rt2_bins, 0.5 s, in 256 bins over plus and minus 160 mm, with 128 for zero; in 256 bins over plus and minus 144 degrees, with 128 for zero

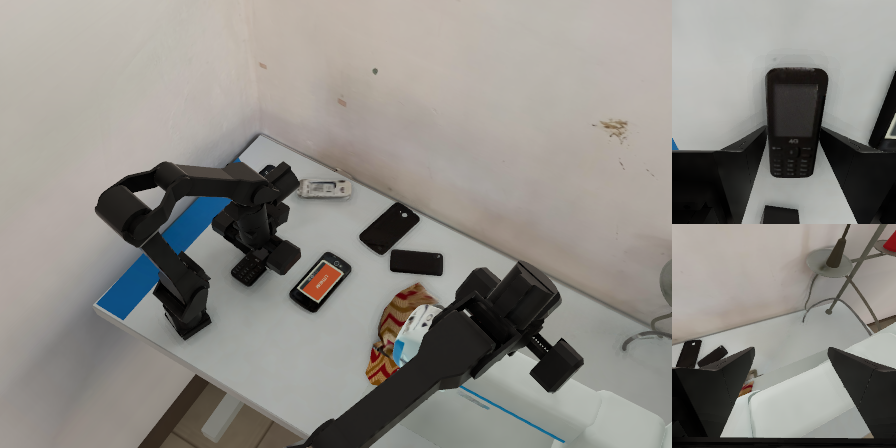R 352 -240 285, 75 -4 -67, -3 -100 2, 86. L 184 255 15, 0 -1 -100, 24 -97 1, 58. Camera -138 -379 1133, 37 44 -82, 77 -63 0

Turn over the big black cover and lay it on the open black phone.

0 128 128 128 128 128 128 1 131 127 149 128 128 128 85
